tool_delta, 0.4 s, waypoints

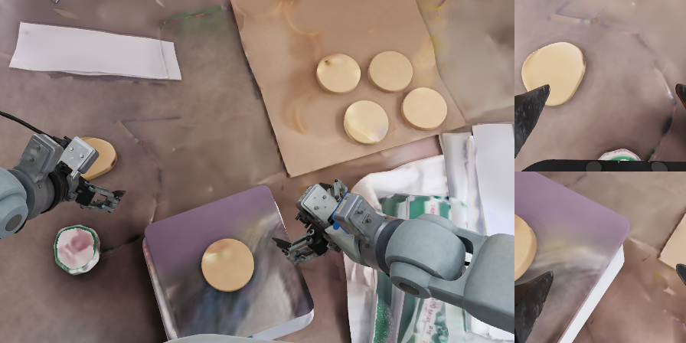R 55 1040 251, -52 77 37, 57 0 82, 101. L -269 1088 329, 28 88 38, 82 -1 -58, 101. Camera 1192, 0 96 30, 100 0 0

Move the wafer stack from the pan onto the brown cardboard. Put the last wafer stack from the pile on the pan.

R513377486511500488501 L480425536501500500499
